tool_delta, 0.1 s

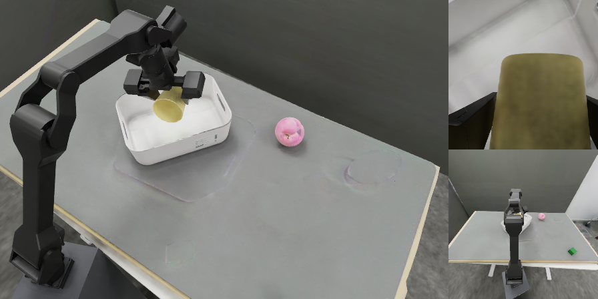R -133 643 584, 14 98 15, 98 -12 -18, 64. Camera 775, 0 83 56, 100 0 0

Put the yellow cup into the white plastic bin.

R498490548500500500459
